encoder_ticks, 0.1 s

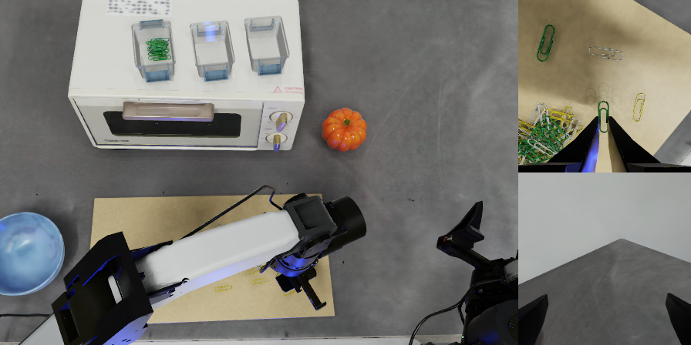R joints -35 2 10 -10 -12 18, 210 -403 197, 91 -40 -7, -41 -86 -30, 88. L joints -66 133 113 -71 -1 -5, 182 -103 32, -1 2 -100, -88 -47 0, 6. Camera -5 2 857, 41 -8 -91, -3 -100 7
1647,2076,2166,1931,1913,2257,88,1292,3556,3328,1242,2042,1994,6

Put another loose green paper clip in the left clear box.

1647,2076,2166,1931,1913,2257,88,1290,3549,3324,1240,2041,1997,0
